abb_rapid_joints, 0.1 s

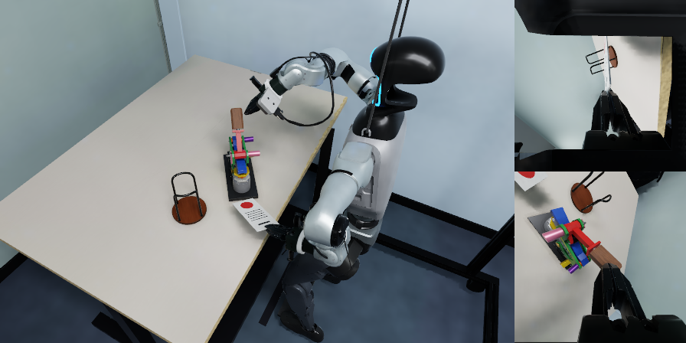R joints -109 -41 67 -16 21 65 45, 334 45 252, 58 43 -69, 69 19 70, 0. L joints 0 97 -92 -43 3 55 90, 134 266 108, 98 1 -20, -19 30 -94, 2. Camera -94 711 843, 35 -59 -73, -86 -52 1
T_ROB_R: MoveAbsJ [-109.1,-40.9,66.8,-15.9,21.1,65.4,45.3], vmax, fine, tool0;
T_ROB_R: g_MoveTo 0.0;
T_ROB_L: MoveAbsJ [-0.1,97.4,-91.8,-43.4,3.3,55.3,89.9], vmax, fine, tool0;
T_ROB_L: g_MoveTo 1.8;

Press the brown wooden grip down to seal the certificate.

T_ROB_R: MoveAbsJ [-116.0,-31.3,74.6,-5.9,17.3,63.5,48.2], vmax, fine, tool0;
T_ROB_L: MoveAbsJ [25.4,85.4,-68.4,-35.9,10.2,52.9,91.9], vmax, fine, tool0;
T_ROB_L: g_MoveTo 0.0;
